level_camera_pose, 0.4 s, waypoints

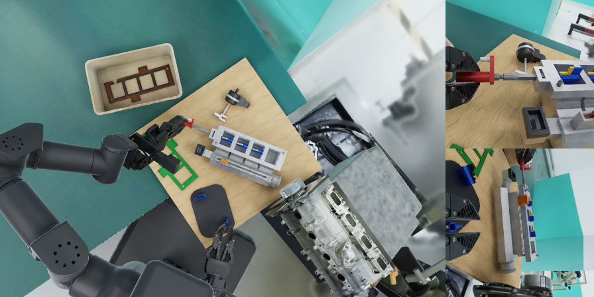R 16 1438 -201, 25 26 93, 95 13 -29, 19. L -138 1434 156, 57 66 49, -26 70 -66, 16. Camera 1532, 0 100 5, 100 0 0
R504860200525526593595513471019 L465859289557566549474570434016

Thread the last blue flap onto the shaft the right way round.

R502862198524520595596506474020 L465859289557566549474570434000
